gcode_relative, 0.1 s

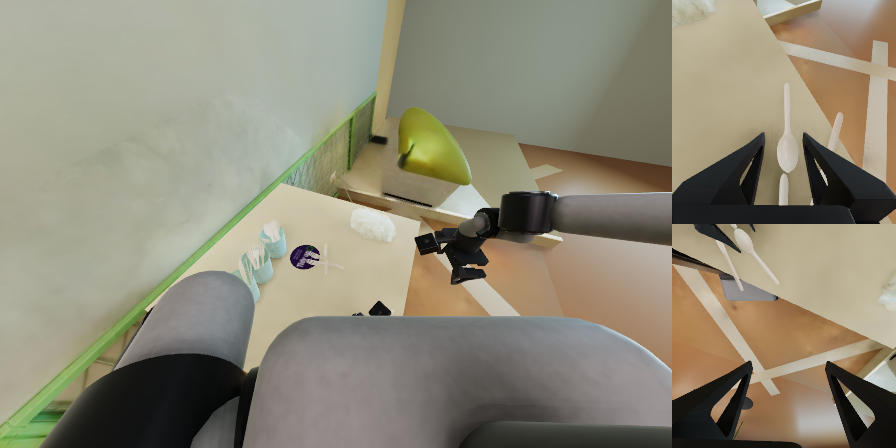R 344 -237 230, -2 1 -100, 100 1 -2, 90. L 246 -55 46, 47 -53 -71, -75 -66 0, 46. Base. Camera 62 61 682, 69 -1 -72, 0 -100 1

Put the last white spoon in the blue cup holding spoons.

T2 G91 G1 X-2.0 Y-0.9 Z-2.4 A-0.4 B0.1 C-0.1 S47.2
